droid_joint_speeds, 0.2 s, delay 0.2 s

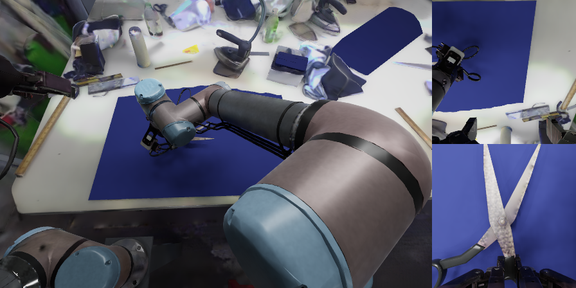R joints 127 -62 97 -124 -90 -74, 417 168 56, -1 0 -100, -93 -37 1, 15. L joints 72 -127 113 -103 -82 -15, 369 364 413, 47 0 -88, 1 100 0, 87. Camera 65 12 747, 45 -3 -89, -3 -100 1

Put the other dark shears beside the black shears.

[0.00, 0.00, 0.00, 0.00, 0.00, 0.00, 1.00, 0.00, 0.00, 0.00, 0.00, 0.00, 0.00, 0.00]
